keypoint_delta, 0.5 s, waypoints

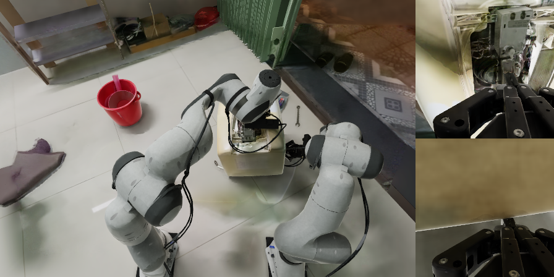R 385 1155 617, -86 40 30, 29 -9 95, 0. L 185 820 595, 1 97 26, -100 0 5, 0. Camera 1218, -1 86 52, 100 2 0

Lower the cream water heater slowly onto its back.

R501506505496490500496490500 L469439501437498504561499498
